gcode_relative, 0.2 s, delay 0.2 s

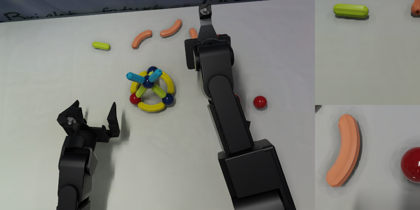R 605 -35 83, 54 10 -84, 19 -98 0, 55. L 434 240 65, 93 2 -38, 2 -100 -1, 99. Camera 288 -26 752, 23 14 -96, 10 -99 -12

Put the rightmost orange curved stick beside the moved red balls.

T1 G91 G1 X0.3 Y-0.6 Z0.9 A0.0 B-0.2 C0.0 S56.3
